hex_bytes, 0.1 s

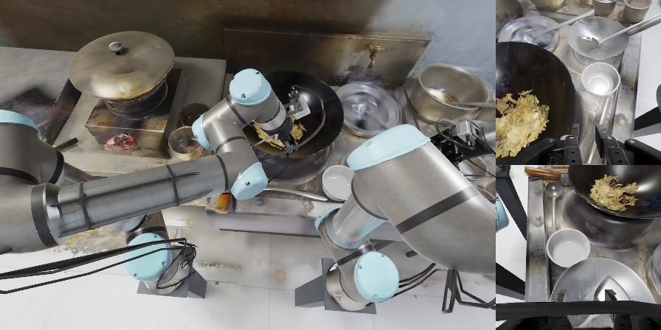R 566 685 434, -46 87 18, 23 -8 97, 54. L 149 638 455, 46 88 16, 23 6 -97, 24. Camera 888, 2 86 51, 100 -2 0

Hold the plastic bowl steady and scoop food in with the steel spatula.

72A81087272186B95082983589691C8AC8B4694BC5
